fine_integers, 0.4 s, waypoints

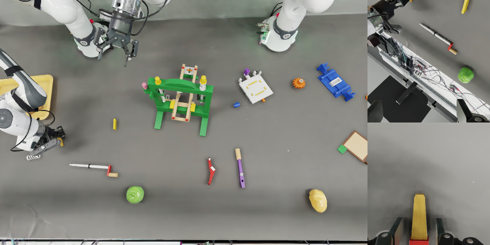R 551 -631 17, -5 -3 -100, 49 -87 0, 39. L 367 -247 383, 75 -36 -56, -9 78 -63, 85. Camera 827 39 1061, -32 -4 -95, 0 100 -4
55102,-63059,1726,30227,7862,-890,3945,36655,-24656,38283,-4514,22115,-7298,8468

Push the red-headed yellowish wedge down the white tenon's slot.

55099,-63104,1782,30226,7845,-916,12,36664,-24658,38265,-4517,22098,-7298,8500
